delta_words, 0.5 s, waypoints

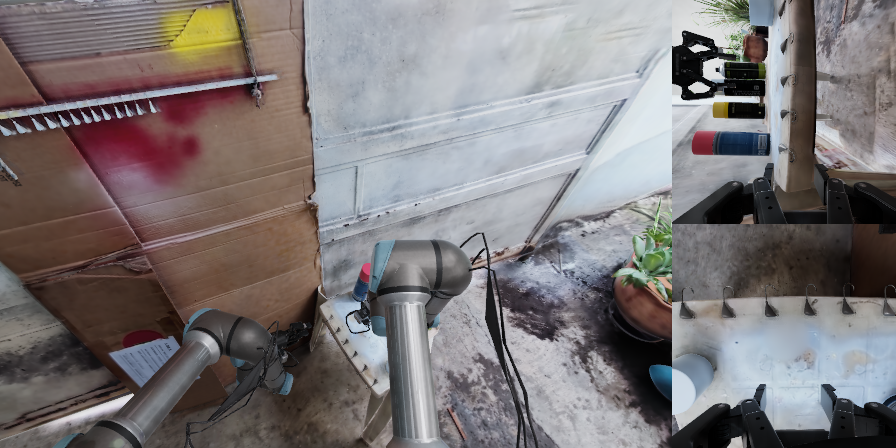R 149 1267 617, 0 100 0, -53 0 85, 60. L -120 1328 631, 79 34 51, -28 94 -19, 46. Camera 1371, 0 73 68, 100 0 0

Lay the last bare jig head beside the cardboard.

R tipaway 0 open 1 L up 2 away 1 tipaway 0 close 1
